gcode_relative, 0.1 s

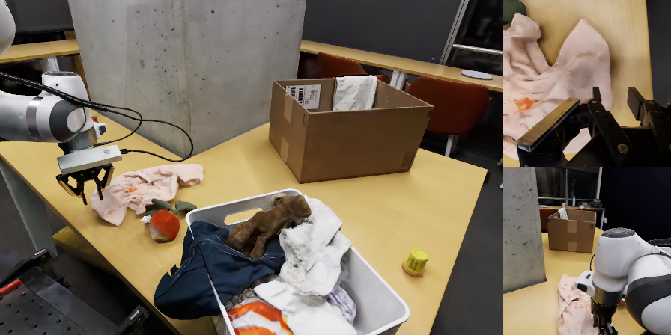R 552 301 62, -1 0 -100, -93 36 1, 37. Camera 181 -426 609, 74 43 -52, 53 -84 5

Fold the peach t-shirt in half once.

G91 G1 X-0.4 Y0.1 Z0.1 A0.0 B0.0 C0.0 S36.7
